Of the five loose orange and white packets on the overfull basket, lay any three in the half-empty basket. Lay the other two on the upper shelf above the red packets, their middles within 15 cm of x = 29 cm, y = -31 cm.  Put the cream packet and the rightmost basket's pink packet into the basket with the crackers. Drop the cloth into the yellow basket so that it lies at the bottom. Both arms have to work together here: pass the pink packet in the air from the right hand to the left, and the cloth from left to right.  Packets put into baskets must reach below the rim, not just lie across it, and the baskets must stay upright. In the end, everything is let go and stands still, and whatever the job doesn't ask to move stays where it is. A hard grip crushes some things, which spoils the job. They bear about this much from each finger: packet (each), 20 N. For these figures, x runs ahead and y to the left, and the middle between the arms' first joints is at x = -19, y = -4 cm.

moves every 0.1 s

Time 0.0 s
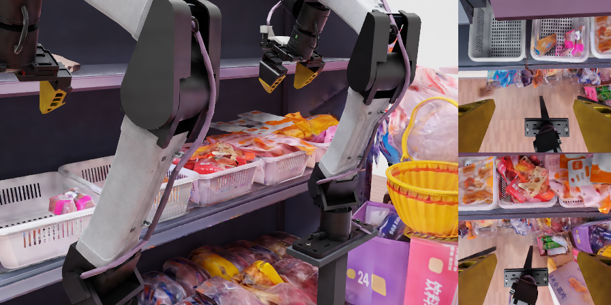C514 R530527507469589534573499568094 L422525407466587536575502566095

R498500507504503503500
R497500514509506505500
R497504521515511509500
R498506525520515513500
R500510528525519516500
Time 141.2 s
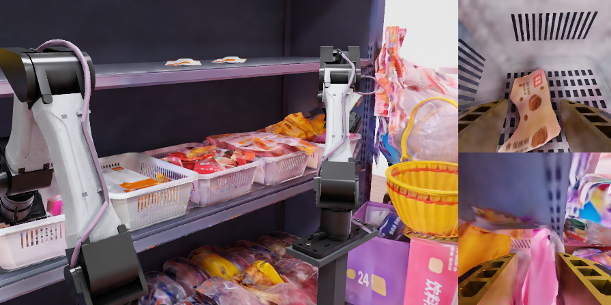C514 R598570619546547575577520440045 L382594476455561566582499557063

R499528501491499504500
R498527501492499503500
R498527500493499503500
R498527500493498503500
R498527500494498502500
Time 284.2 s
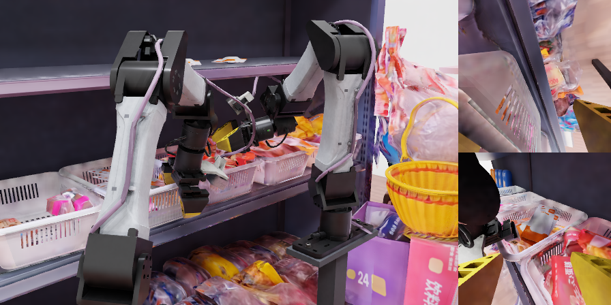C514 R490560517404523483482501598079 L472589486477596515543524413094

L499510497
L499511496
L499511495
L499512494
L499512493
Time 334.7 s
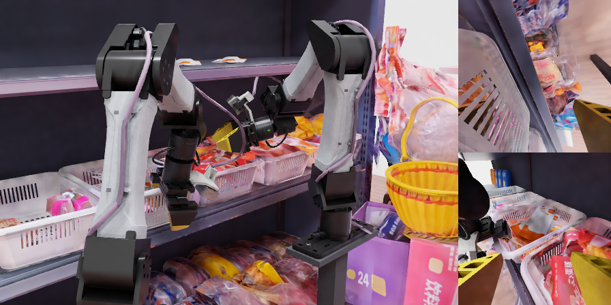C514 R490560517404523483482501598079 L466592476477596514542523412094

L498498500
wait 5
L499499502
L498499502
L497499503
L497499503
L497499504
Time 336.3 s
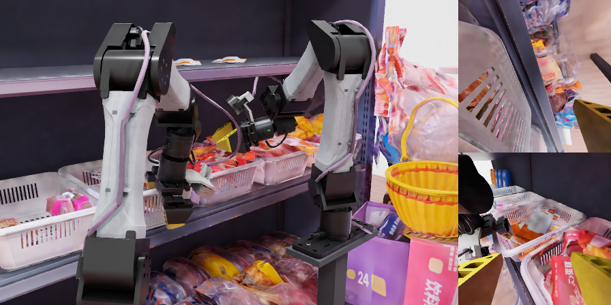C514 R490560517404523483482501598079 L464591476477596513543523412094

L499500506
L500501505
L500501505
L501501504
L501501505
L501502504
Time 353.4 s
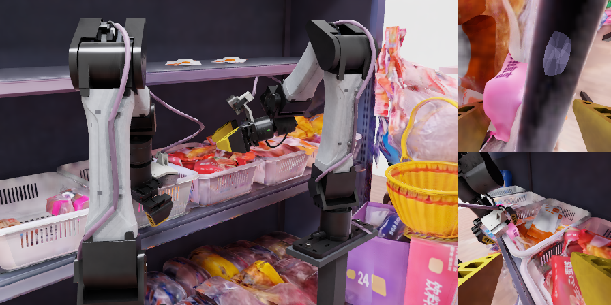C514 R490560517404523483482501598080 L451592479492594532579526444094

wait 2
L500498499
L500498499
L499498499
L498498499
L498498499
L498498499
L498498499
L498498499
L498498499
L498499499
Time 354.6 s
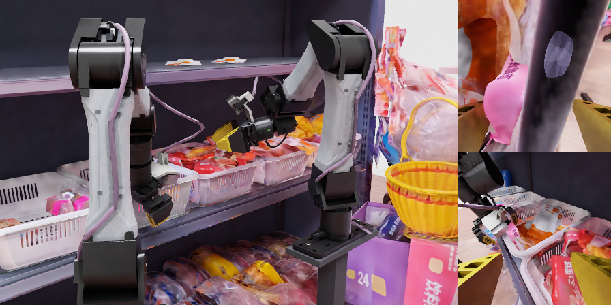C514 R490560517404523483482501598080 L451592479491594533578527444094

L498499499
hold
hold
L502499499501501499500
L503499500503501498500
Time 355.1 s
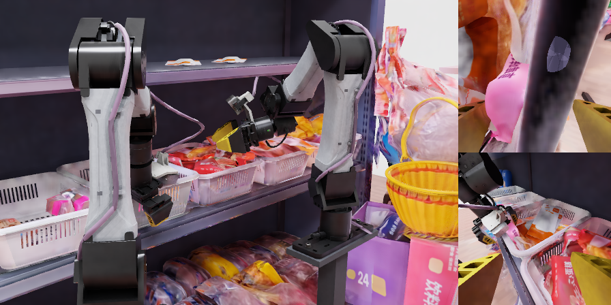C514 R490560517404523483482501598080 L450592479490594533578528444094

L504499499503502497500
L505499500504502496500
L506499500503502496500
L507499498502501496500
L507498498501500496500
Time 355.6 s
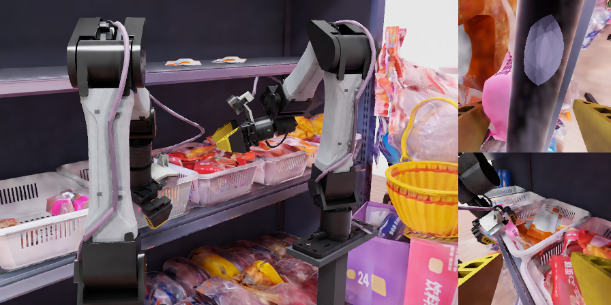C514 R490560517404523483482501598080 L450592478490593535577530443094

L508498498501500495500
L508498498500500495500
L508498499500500495500
L508498499500500495500
L507498499500500495500
L507498499500500495500
L507498499500500495500
L507498499500500495500
L506498499500500496500
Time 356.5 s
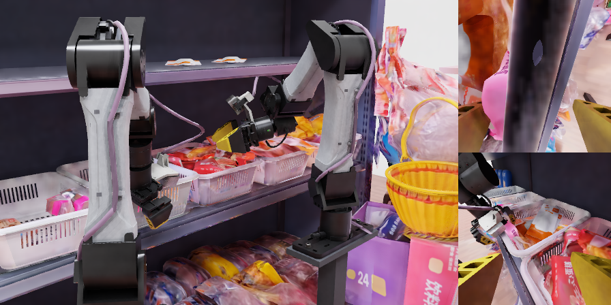C514 R490560517404523483482501598080 L451592478491593535577529444094

L505498500501500497500
L503499501
L502499502
L501499502
L501499502
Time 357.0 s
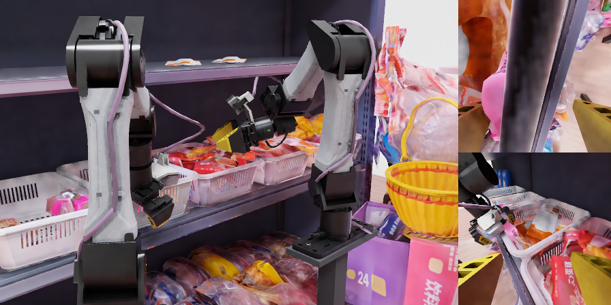C514 R490560517404523483482501598080 L452592477493593535578527444094

hold
hold
hold
hold
L499499502
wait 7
L500499500500501501500
L501498499
L501496498500502502500
L501495497500502503500
L501494497500502503500
L501494497500502503500
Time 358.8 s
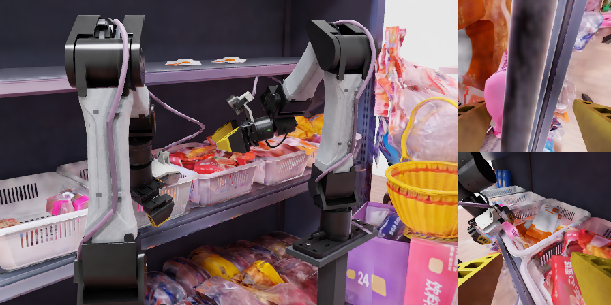C514 R490560517404523483482501598080 L452591477493593536577528443094

L501496498499502503500
L501498497499501503500
L500499498498501503500
L500499498
L500499498
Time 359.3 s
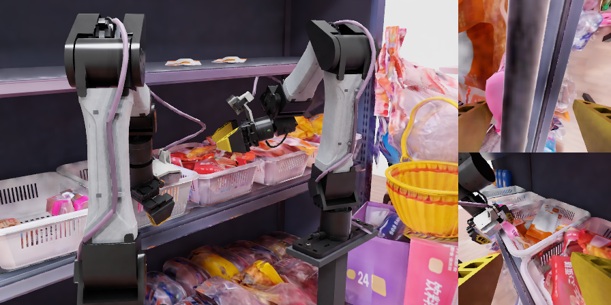C514 R490560517404523483482501598080 L452590477492593536576529442094

L500498499
hold
L499498500
L499498501
L499498501
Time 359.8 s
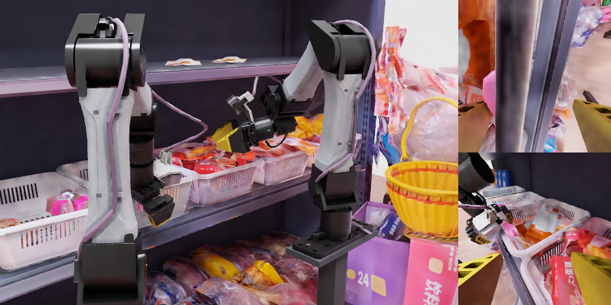C514 R490560517404523483482501598080 L452590476491593534575529441094

L500498502
L500498503
L500498503
L500499502
hold
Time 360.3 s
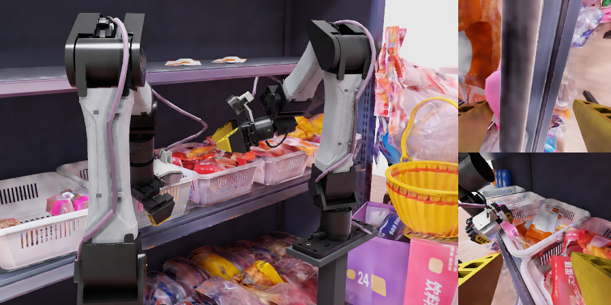C514 R490560517404523483482501598080 L452590476491593534575529441094

hold
L499500502501499499500
L498500503501499498500
L497500504501498497500
L496500506501497497500
L496501507501497496500
L495503506501497496500
L496508503500497496500
L498511502499498497500
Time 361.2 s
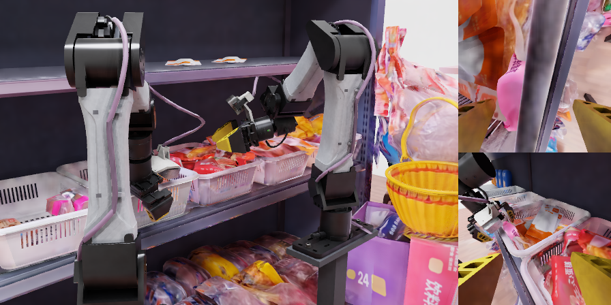C514 R490560517404523483482501598080 L451588478491593537576530443094

L499513501499498497500
L500514500499498497500
L501514498499498497500
L502514496498498497500
L502515494497499497500
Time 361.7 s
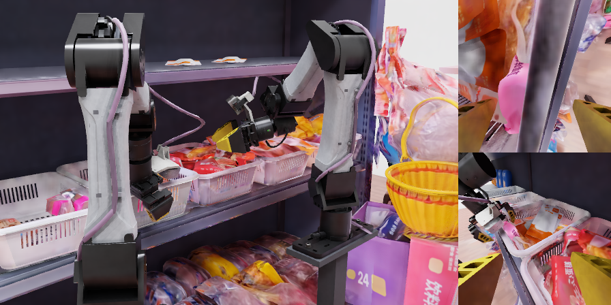C514 R490560517404523483482501598080 L451588479492592538577530443094

L502514494497499498500
L501514495497499498500
L500514495497498498500
L500514495497498498500
L500514495497498498500
L500512495498499498500
L500509497
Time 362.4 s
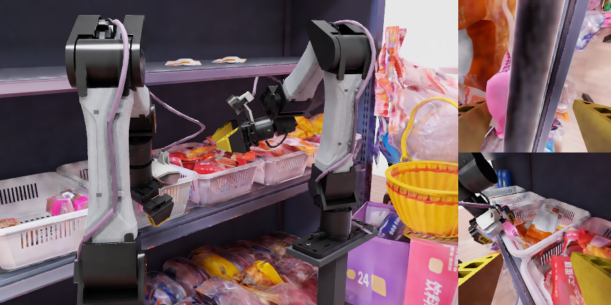C514 R490560517404523483482501598080 L451591477492593535578528443094

L501503500
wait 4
L501500499
L502500498
L502500497
L503500495
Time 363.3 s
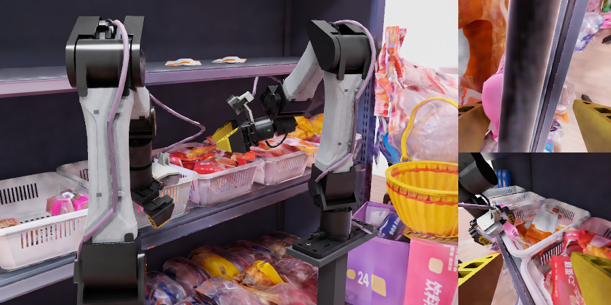C514 R490560517404523483482501598080 L452592477493593536578528444094

L503499494
L502498493
L502496492498500501500
L502494491
L502493491498501502500
L503492490498502503500
L503491490498502503500
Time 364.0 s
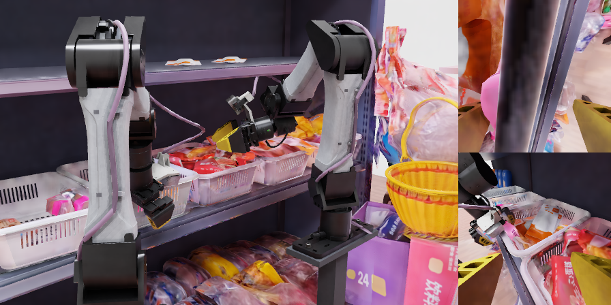C514 R490560517404523483482501598080 L452592477493593536578528444094

L503490489498503504500
L503490489498503505500
L503490489498503505500
L503490489498503505500
L504490489498504505500
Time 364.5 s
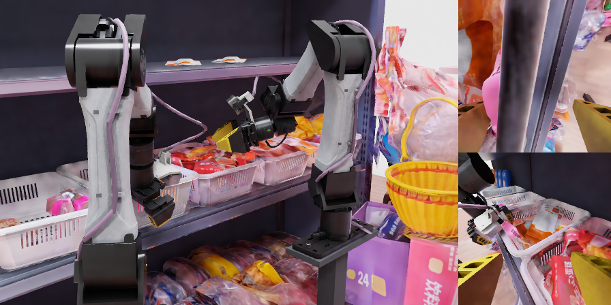C514 R490560517404523483482501598080 L452591477491593536577530443094

L503491490499504504500
L503492491499503503500
L503493491498503503500
L503494492498502503500
L503494492498502502500
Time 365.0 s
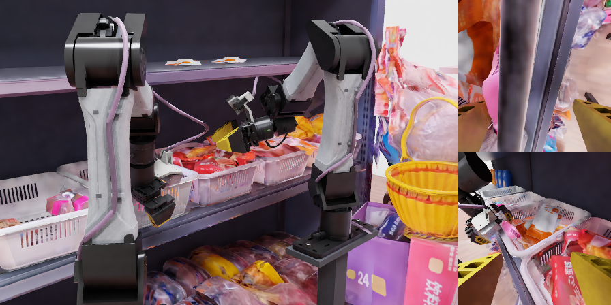C514 R490560517404523483482501598080 L453590476489593536575531442094

L502495493
L501497495
L500500496
L500501498
L500501498
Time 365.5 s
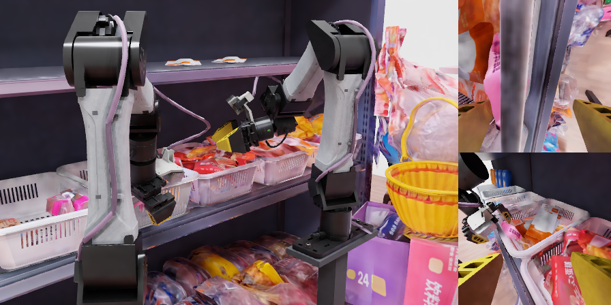C514 R490560517404523483482501598080 L453588475489593536574532441094

hold
L500500498500500501500
L500499497500500503500
L501498497500501503500
L501497497500501503500
L501497497501501503500
L501497497501501503500
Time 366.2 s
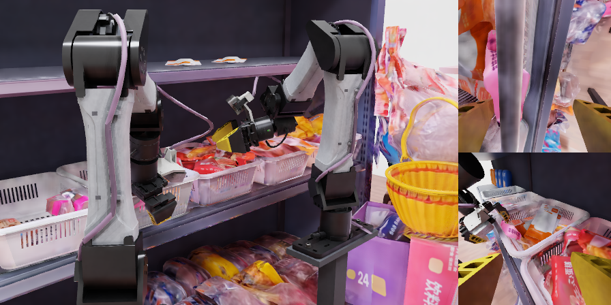C514 R490560517404523483482501598080 L454587473486593535572534440094

L501497498501502503500
L500496501503502504500
L499493504505501503500
L499492505506501503500
L498492508506500502500
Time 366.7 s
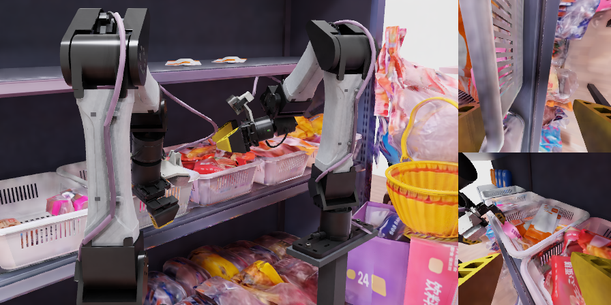C514 R490560517404523483482501598080 L455587470486593534569534436094

L497494509506500502500
L497495510505499502500
L497495510505499501500
L497495510505499501500
L497495510505499501500
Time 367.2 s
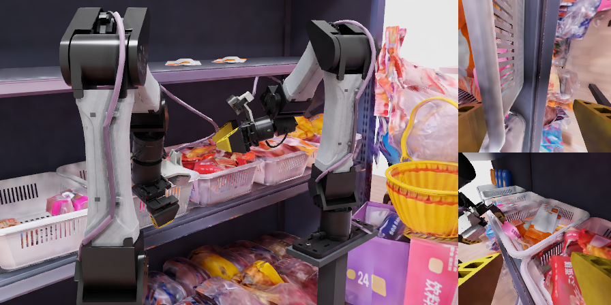C514 R490560517404523483482501598080 L455587470485592535569535437094

L497496508504499501500
L498497506503499501500
L498498504
L499499502
hold
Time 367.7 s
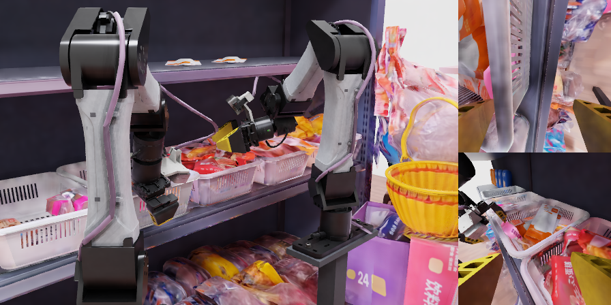C514 R490560517404523483482501598080 L455586472484591538569538438094

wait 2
L503500499498501498500
L507501499496502497500
L511501500495503496500
L514500501493503496500
L517503502492504495500
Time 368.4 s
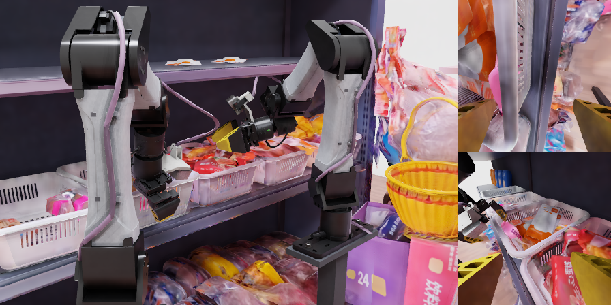C514 R490560517404523483482501598080 L456584473485592537568537437094

L519506500491505495500
L519507498490504494500
L519506498490504494500
L518507499490503494500
L516508498490502494500
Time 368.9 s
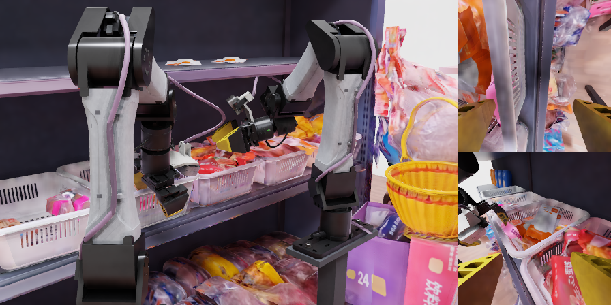C514 R490560517404523483482501598080 L461584475490594532567530432094

L515510497489501494500
L514510496489501494500
L514509498491501495500
L513508499492501495500
L511507498493501496500
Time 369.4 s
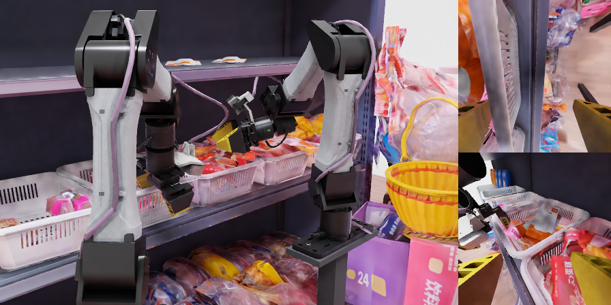C514 R490560517404523483482501598080 L464585477494596526568523431094

L508507497494501497500
L507507495494501497500
L507507495495501497500
L507507495495501498500
L506506496495501498500
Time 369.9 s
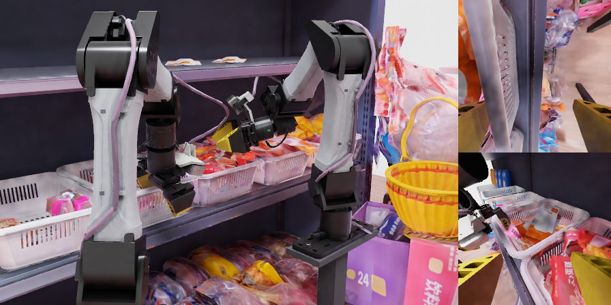C514 R490560517404523483482501598080 L464586477495597524569521430094

L505505496496501498500
L503503497
L502501498
hold
hold
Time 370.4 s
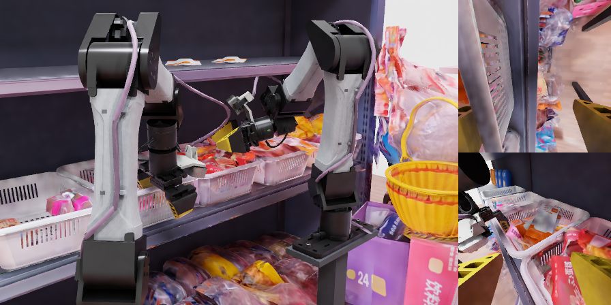C514 R490560517404523483482501598080 L466587476497598521568517429094

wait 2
L500501501
L501503501
L501504501500500499500
L501506501
L501506500
L500507500
L500508500
L500509500
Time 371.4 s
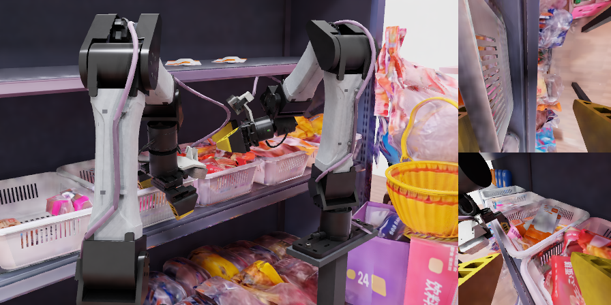C514 R490560517404523483482501598080 L466588476498598521569517429094

L499510498
L499510497499500500500
L499509497
L499508497
L499507497
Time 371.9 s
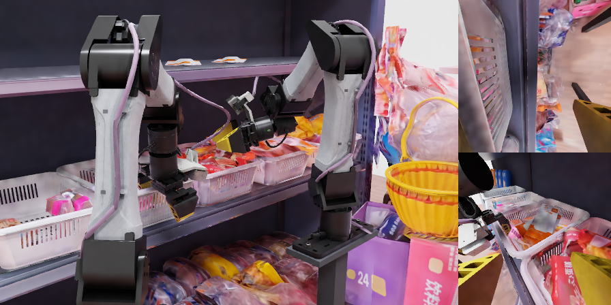C514 R490560517404523483482501598080 L466589476498598521569517429094

L499506497
L499506497
L499506496
L499506496
L499505496
L499503496
L499502496
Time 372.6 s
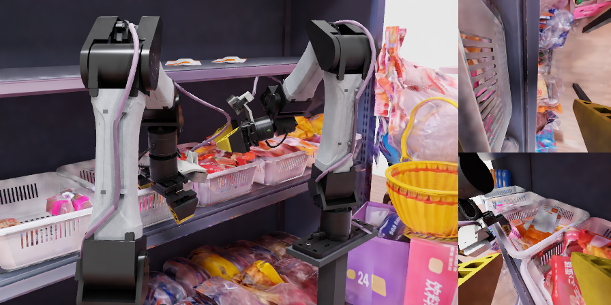C514 R490560517404523483482501598080 L466590477498597522569518429094

L499502496
L499502496
L499502496
L499502496
L500501497
L500501497
L500501497
L500501497
L500501497
L500501497
L500501497
L500501498
L500501497
L500501498
L500501498
L499501499
L497501500
L497501501500500501500
L496501502
L495501503
L494501504
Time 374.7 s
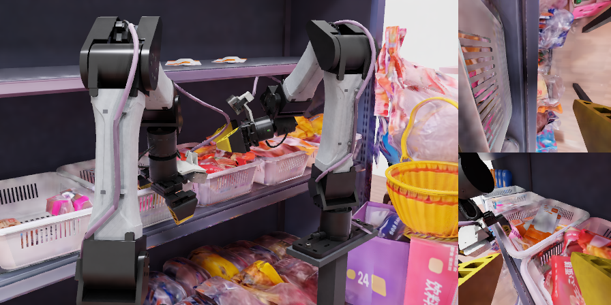C514 R490560517404523483482501598080 L466590477498598522568517429094

L494501504
L495500504
L495500504
L495500504
L495500504
L496499505
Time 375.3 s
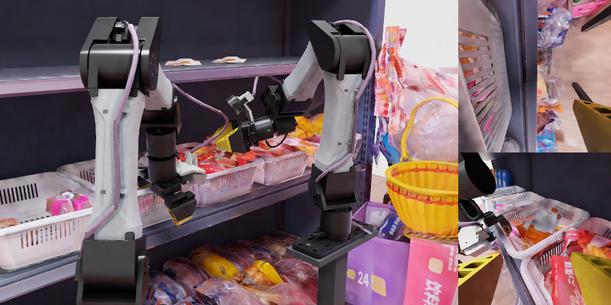C514 R490560517404523483482501598080 L465591476499598521567516428094

L496499504
L496498505
L496498505
L497498505
L498498504
L498498504
L498499504
L499499503
L499499503
L499499503
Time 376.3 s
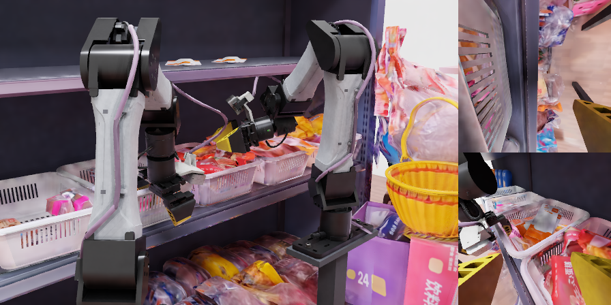C514 R490560517404523483482501598080 L465591476498598520568516428094

L500498503
L500499503
L500499503
L500499503
L500499503
L500499502
L500498502
L501499502
L501499502
L500497502
L500497501
L499496502
L498495503502501500500
L498495504
L497495505502501501500
L497495505
L497495506
L498495505
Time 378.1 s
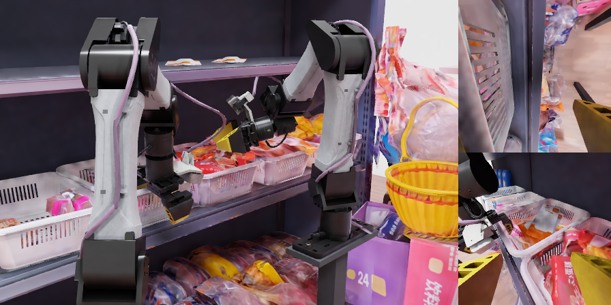C514 R490560517404523483482501598080 L463591477496598521569518430094

L500496503
L501496502
L501496502
L502496502
L502496502
L502496501
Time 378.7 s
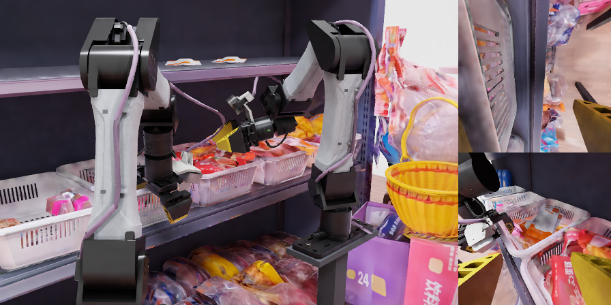C514 R490560517404523483482501598080 L462590478496597522568519429094

L503497500
L503498500
L503498500
L502498500
L502499499
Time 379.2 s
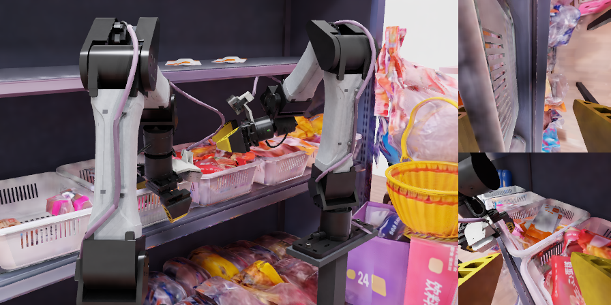C514 R490560517404523483482501598080 L462590479496597523568519429094

L502500498
L502500498
L502500498
L501500498
L501500498
L501500498
L501500498
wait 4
L501500496
L501500495
L500500493
L498499493
L497499493
